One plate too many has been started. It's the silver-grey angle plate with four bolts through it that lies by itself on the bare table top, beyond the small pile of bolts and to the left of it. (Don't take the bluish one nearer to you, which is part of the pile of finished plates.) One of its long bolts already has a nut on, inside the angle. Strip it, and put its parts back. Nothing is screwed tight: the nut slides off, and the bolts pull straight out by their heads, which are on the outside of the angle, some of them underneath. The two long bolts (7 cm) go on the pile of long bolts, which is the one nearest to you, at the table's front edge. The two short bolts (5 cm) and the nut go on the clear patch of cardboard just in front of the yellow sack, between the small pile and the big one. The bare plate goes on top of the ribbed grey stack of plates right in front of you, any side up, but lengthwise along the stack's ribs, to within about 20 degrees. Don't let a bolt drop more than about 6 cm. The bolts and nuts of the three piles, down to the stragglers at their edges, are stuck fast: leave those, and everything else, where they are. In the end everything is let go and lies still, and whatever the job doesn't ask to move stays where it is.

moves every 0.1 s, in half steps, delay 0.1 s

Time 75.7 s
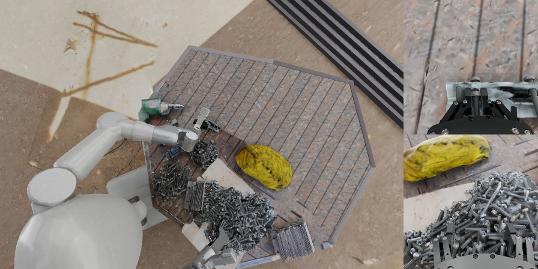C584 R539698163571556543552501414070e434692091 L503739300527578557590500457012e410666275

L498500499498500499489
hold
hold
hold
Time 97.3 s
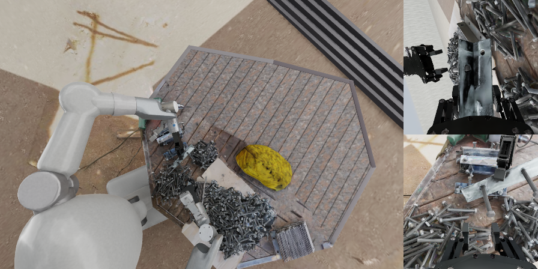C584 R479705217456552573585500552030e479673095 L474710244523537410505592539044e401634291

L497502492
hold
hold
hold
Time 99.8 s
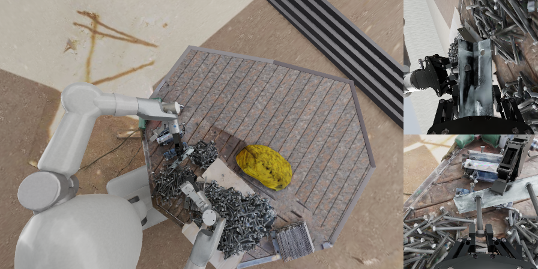C584 R477710226446549568578500562014e484671107 L474711242519538409506592539044e403634290

R500500500500500500487
R500500500500500500487
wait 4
R510498487
R520496474
R513500460498508499490
R503510449498518499490 L498504510
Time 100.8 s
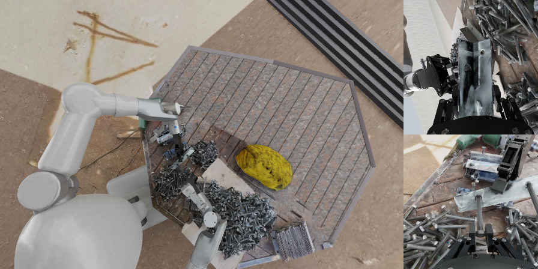C584 R478709223447549569579500561014e483671103 L474710241518537409507592539044e403634290

R467518450499524502490 L499502506
R449524451499530502490
R453518462499520502490
R452520461498520504490
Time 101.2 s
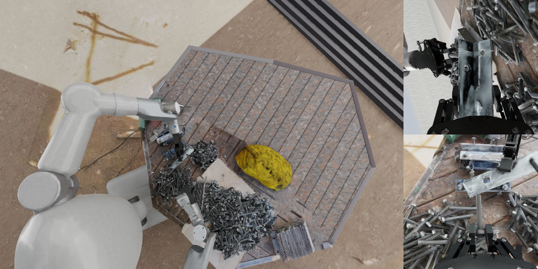C584 R474712214460550577589499546014e476672088 L473710242518538409506592539044e403634290

R452520459499528502490
R452520461498520504490
R456526465499516502490
R464532469500518500490
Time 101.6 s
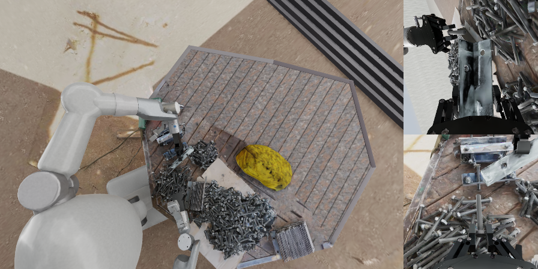C584 R467716208473550583595499531014e467671076 L473710242519538409506592539044e403634290

R459534469498514504490
R465528476498510504490
R478516486
R484516491
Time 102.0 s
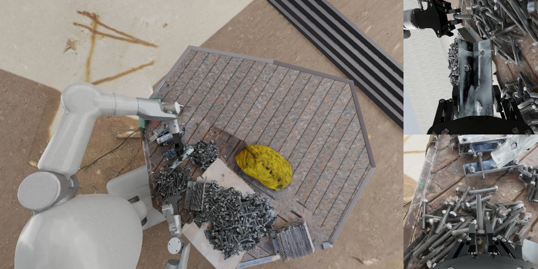C584 R461721203481550585598500522014e461670070 L473711242519538409506592539044e403634290

R490518493502502501490
R491520491
R491518491
R492516494
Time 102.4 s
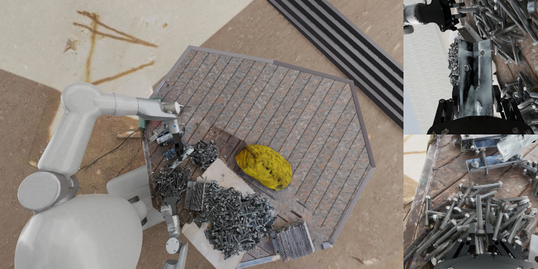C584 R459725201482549585598500521014e459670069 L473710242519538409506592539044e403634290

R492514494
R491514496
R493514495500502500490
R495508498
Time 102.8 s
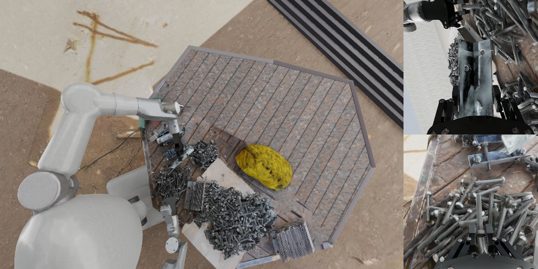C584 R459727200483549585598500520014e458670068 L473710242519538409506592539044e403634290

R494504499
R498500499
hold
hold
R497500501500500500517
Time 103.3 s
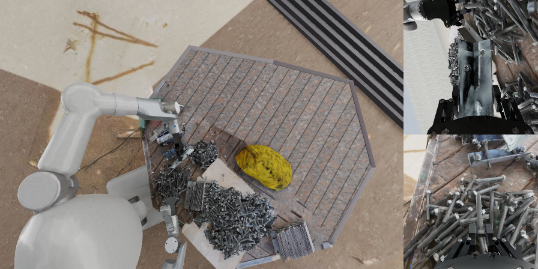C584 R458728200483549585598500520014e458671068 L473710242519538409506592539044e403634290

R497500501500500500517
R497498501500500500514
hold
R498476499
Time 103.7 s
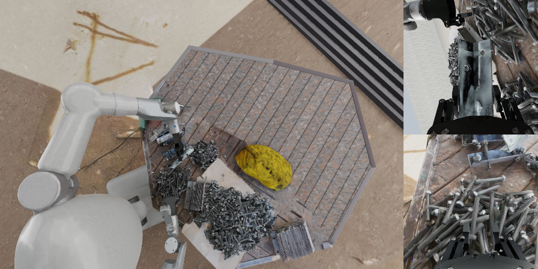C584 R458728200483549586598500520029e458670068 L473710242519538409506592539044e403634290

R500452500
R519430517500494500500
R538422532500486500500
R555436544502484496500
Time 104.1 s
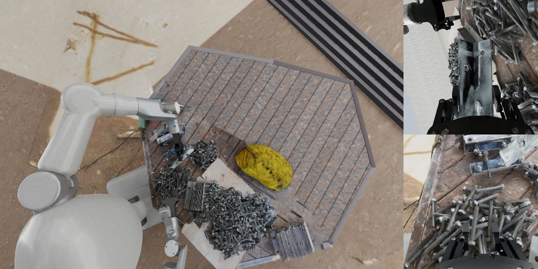C584 R459718202479550584597502523029e461669069 L473710242519538409506592539044e403634290

R560460548502484496500
R554474546501484498500
R556472547501484498500
R556474547501484498500
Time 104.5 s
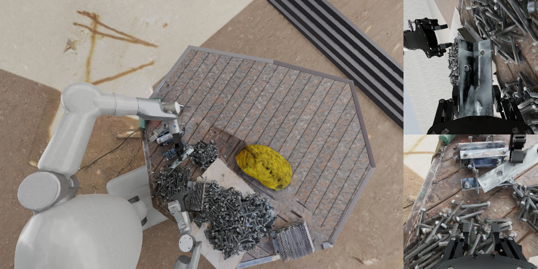C584 R468711209471550582594501533029e469671078 L473710242519538409506592539044e403634290

R552474545501484498500
R550474544501484498500
R553474548501484498500
R552474545501484498500
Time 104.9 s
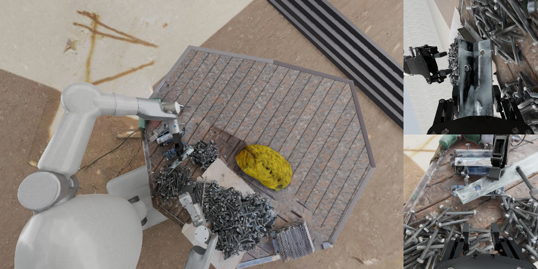C584 R479706218460550577589501546029e479671092 L473710242519538409506592539044e403634290

R552474545501484498500
R553474548501482498500
R550476546501484498500
R531484529501492498500
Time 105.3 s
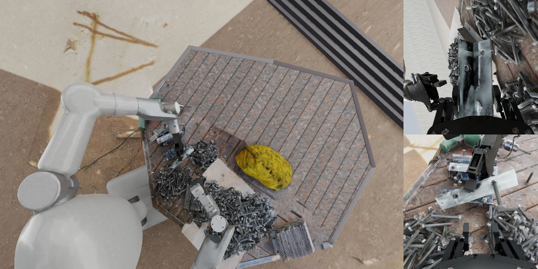C584 R489702227451549572582501557029e487667107 L473710242519538409506592539044e403634290

R511498529499494497500
R501508533498494499500
R497504536500494500500
R498504525e511480529
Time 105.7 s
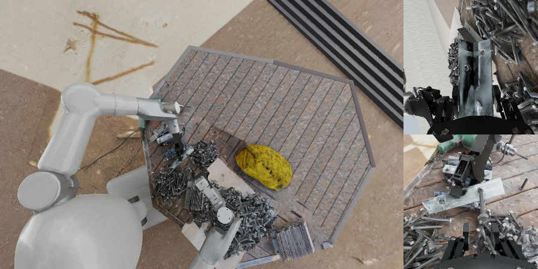C584 R492701233448550569580500560029e490664117 L473710242519538409506592539044e403634290

R495506517e512482516
R495510511
R491508511
R490506513
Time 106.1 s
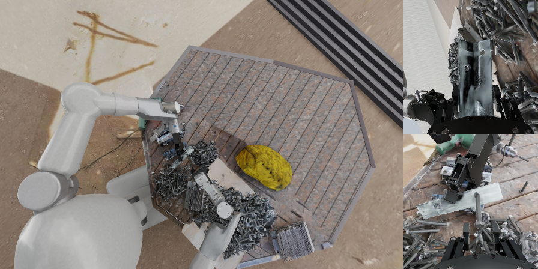C584 R491702237447550569579500561029e491662120 L473710242519538409506592539044e403634290

R491508511
R489510510
R490508507e506490507
R494506504e507488505
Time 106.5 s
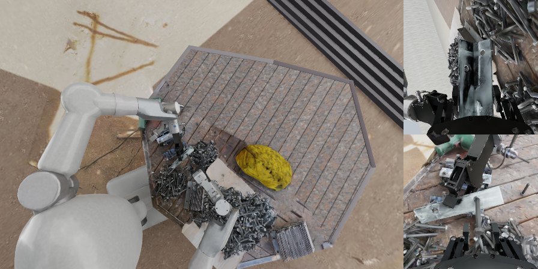C584 R490703239447550569579500561029e490663122 L473710242519538409506592539044e403634290

hold
hold
hold
hold
R500500500500498500471
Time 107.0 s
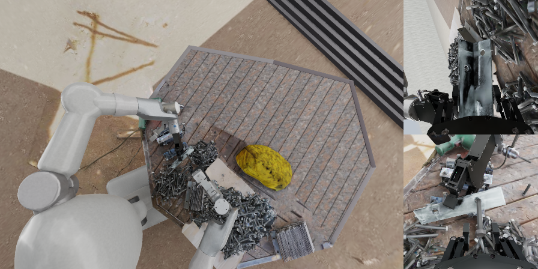C584 R489704239447550569579500561029e491662122 L473710242519538409506592539044e403634290

R500500500500498500471
R497498501500500500482
R498498499500500500488
R498500499500500500488
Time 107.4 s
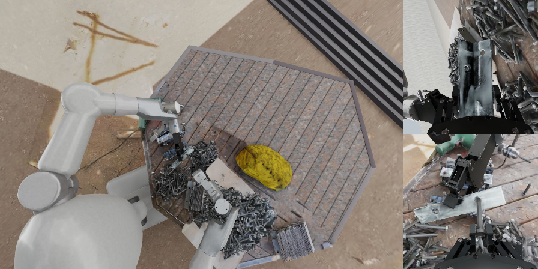C584 R490704239447550568579500561013e491661122 L474710242519538409506592539044e403634291

R500500500500500500488
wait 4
R510498487
R521494472
R531494459
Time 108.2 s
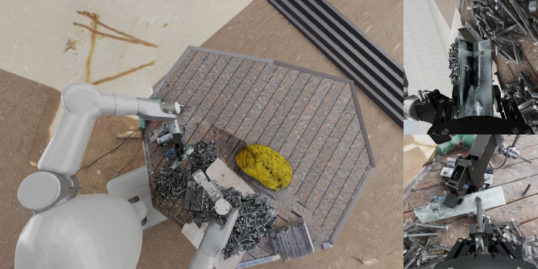C584 R490704238446550568579500562013e491661121 L474710242518537409507592539044e403634290

R538496453 L499504508
R507506450500510500490 L498502504
R473514447500518500490
R469520456499512502490e486510428
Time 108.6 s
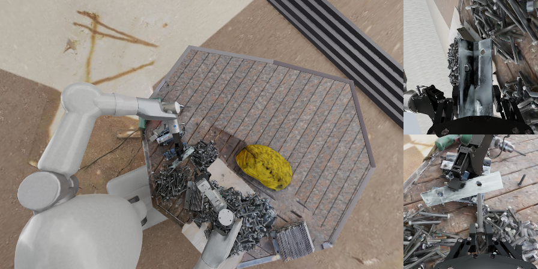C584 R494704229451550571582499557013e491661112 L474711243519538409506592540044e403634291

R464520462499512502490
R454524460500518500490
R449526458499516502490
R449526458498518504490
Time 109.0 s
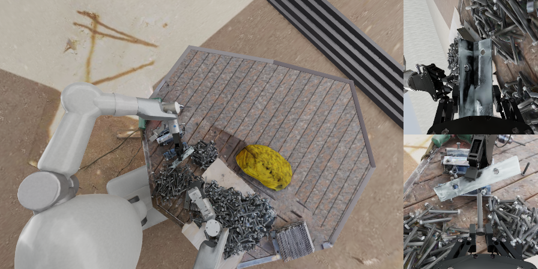C584 R486708221459550577588499548013e487664096 L473711242519538409506592540044e403634291

R447524457499520502490
R450526456499516502490
R451526458499516502490
R450528456499520502490
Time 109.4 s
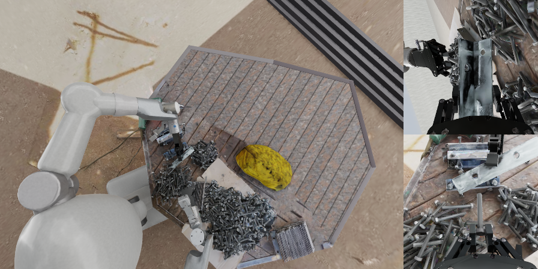C584 R478712214470550582594499535013e479665083 L473711242519538409506592539044e403634291

R449528458499516502490
R455534463498512504490
R461536470499510502490
R466536474499508502490
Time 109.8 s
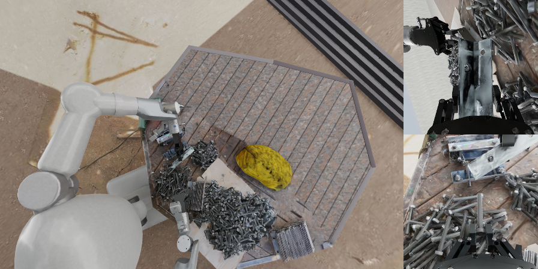C584 R470718207480549585597499524013e472665074 L473710242519538409506592539044e403634291

R470528478
R482518486499502502490
R489516491e484508493
R490518493e485510495
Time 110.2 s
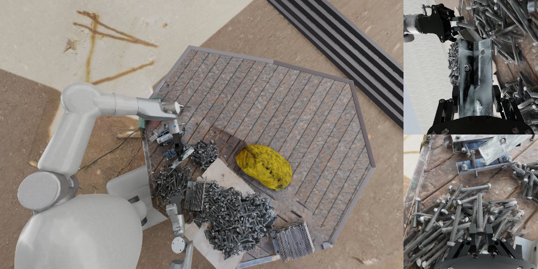C584 R466722203482549585598500521013e469665071 L473710242519538409506592539044e403634291

R489518495
R493514497
R493514497500502500490
R493514497
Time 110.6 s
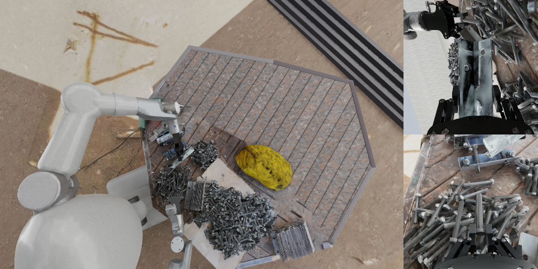C584 R465725202482549585598500521013e467666071 L473710242519538409506592539044e403634291

R489514495
R493510497
R496506498
hold
